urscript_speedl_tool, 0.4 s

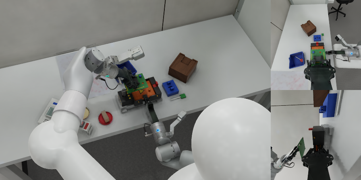R 41 1061 629, -32 0 95, 0 100 0, 11. L -5 960 656, 60 77 23, 35 1 -94, 26. Camera 1119, 0 84 54, 100 0 0

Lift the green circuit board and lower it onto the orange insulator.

speedl(in_tool([0.000, -0.003, -0.063, 0.01, 0.00, 0.01]), a=5) # right
rq_move(214) # right
speedl(in_tool([-0.012, -0.001, 0.106, 0.00, 0.00, 0.00]), a=5) # left
rq_move(255) # left
